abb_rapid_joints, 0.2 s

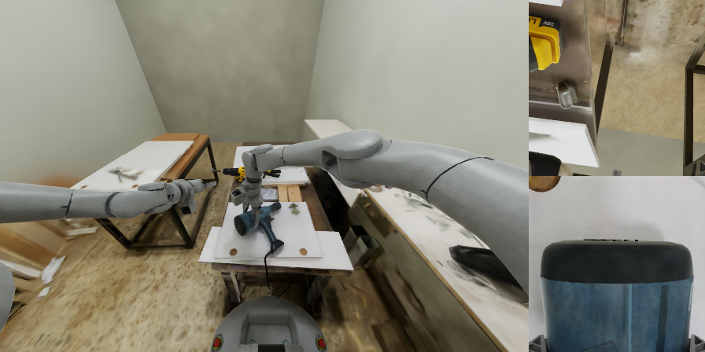R joints 36 2 -114 -56 22 -15 63, 527 96 97, -3 10 -99, 79 62 4, 88. L joints -66 78 157 -120 78 18 -32, 639 333 218, 84 -2 -54, -6 99 -14, 98. Base. Camera 50 25 704, 81 0 -59, 0 -100 0
T_ROB_R: MoveAbsJ [35.9,1.5,-113.5,-56.4,22.0,-15.2,63.5], vmax, fine, tool0;
T_ROB_R: g_MoveTo 87.6;
T_ROB_L: MoveAbsJ [-66.2,77.9,157.1,-120.0,77.7,17.7,-31.6], vmax, fine, tool0;
T_ROB_L: g_MoveTo 98.0;
Set_base [0.0,0.0,0.0];

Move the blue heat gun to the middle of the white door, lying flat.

T_ROB_R: MoveAbsJ [36.5,2.4,-114.8,-55.6,23.3,-14.5,62.8], vmax, fine, tool0;
T_ROB_R: g_MoveTo 110.3;
T_ROB_L: g_MoveTo 99.6;
